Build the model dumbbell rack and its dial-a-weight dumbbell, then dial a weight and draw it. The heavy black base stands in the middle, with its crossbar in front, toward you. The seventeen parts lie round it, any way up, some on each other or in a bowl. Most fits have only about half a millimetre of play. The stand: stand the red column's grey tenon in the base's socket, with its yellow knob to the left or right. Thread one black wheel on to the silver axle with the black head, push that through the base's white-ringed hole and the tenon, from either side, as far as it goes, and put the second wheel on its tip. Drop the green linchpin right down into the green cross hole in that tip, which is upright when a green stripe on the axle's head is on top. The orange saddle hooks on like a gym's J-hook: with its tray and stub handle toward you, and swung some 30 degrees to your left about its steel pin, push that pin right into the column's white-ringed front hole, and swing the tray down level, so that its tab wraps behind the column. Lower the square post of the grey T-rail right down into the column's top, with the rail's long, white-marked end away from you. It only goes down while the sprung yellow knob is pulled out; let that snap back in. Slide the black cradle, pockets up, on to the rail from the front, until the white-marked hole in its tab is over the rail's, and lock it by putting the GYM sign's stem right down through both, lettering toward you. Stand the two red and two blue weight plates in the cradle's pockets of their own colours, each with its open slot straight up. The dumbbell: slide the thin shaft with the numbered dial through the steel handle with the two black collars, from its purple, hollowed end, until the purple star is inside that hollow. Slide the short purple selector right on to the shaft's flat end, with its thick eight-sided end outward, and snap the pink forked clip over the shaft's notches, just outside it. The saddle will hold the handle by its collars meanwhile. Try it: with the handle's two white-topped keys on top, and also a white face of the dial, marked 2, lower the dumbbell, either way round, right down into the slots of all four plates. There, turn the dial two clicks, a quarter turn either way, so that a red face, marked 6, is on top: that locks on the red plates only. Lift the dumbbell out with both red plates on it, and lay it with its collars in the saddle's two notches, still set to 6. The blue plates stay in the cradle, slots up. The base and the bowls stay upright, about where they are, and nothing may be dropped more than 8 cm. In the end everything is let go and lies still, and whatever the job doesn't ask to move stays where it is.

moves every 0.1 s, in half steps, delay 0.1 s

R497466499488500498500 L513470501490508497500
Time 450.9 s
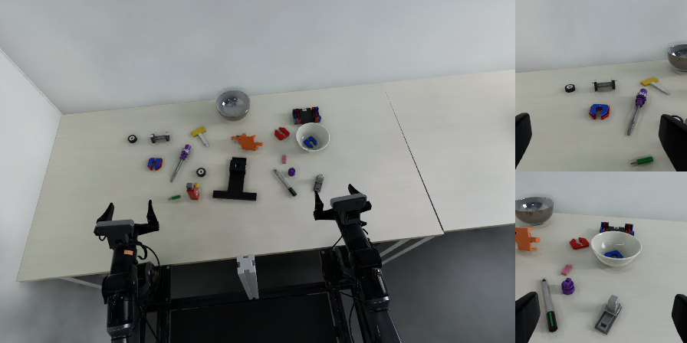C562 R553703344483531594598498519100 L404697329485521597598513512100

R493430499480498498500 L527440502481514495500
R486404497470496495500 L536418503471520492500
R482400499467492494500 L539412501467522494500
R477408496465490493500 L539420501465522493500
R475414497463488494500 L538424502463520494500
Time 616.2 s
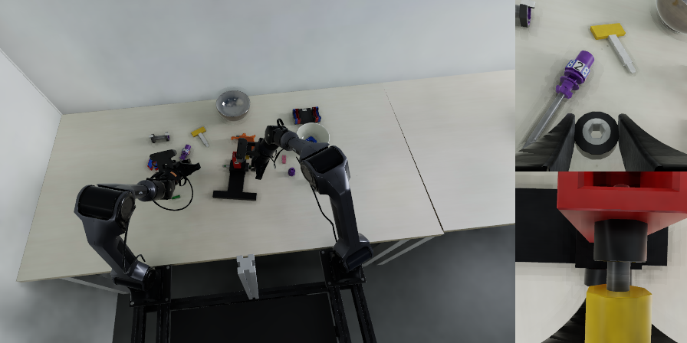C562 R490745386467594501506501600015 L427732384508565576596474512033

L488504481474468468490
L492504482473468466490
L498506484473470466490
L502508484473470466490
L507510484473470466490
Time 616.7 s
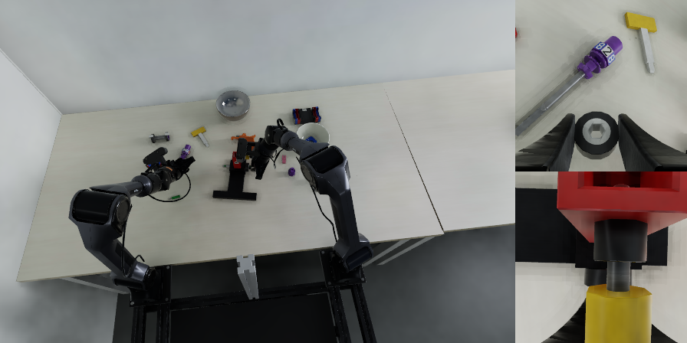C562 R490745386467594501506501600015 L425733381507575565583459538033

L512510487473472466490
L517510489470472465490
L520514490470474465490
L524516490468474464490
L529516490468476464490
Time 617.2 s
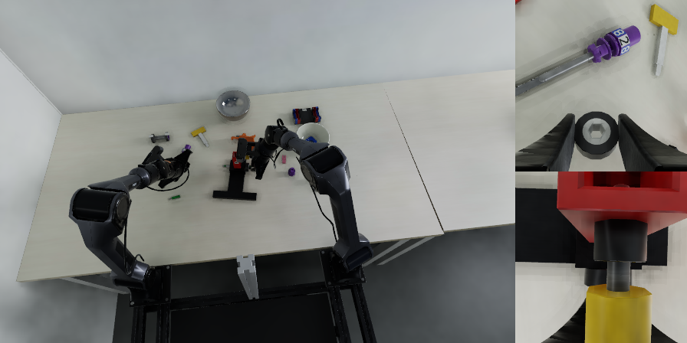C562 R490745386467594501506501600015 L428734381513583554563451560033

L533516495468476464490
L535514496467476462490
L539514499467478462490
L539512501467480462490
L544512506467480462490
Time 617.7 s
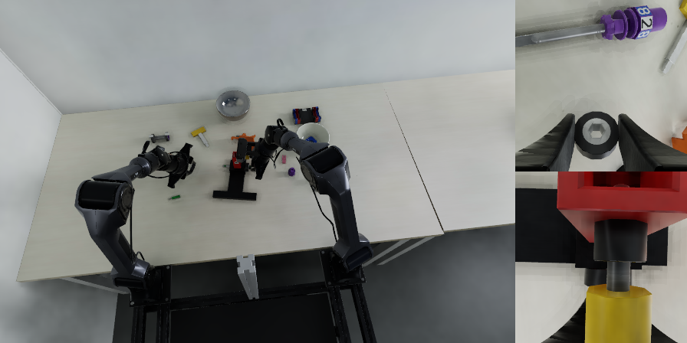C562 R490745386467594501506501600015 L434737383526588541539452579033

L544512508467482462490
L547514509464482461490
L548512511464484461490
L548514513464486459490
L548514517464486459490
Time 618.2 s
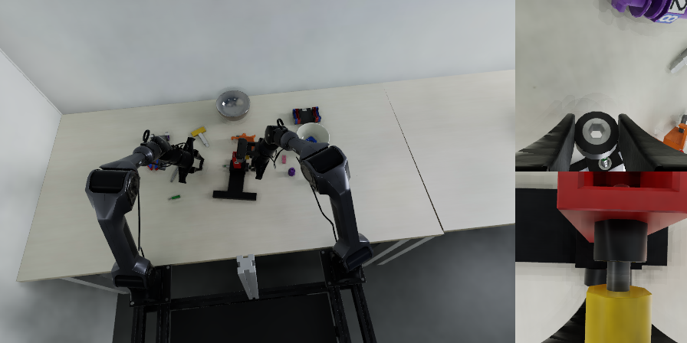C562 R490745386467594501506501600015 L441740387542586528516462591033

L548514506473490472490
L548510495484496483490
L534504488493500492490
L536502487496502495490
L535502490
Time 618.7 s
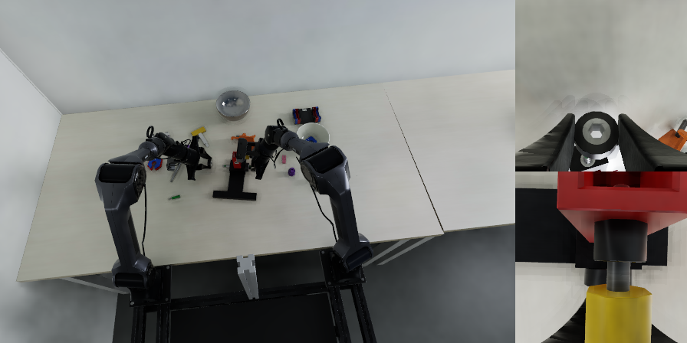C562 R490745386467594501506501600015 L449743390552583521506471596033

L533504491
L522504491
L520504490
L520504492
L524504490
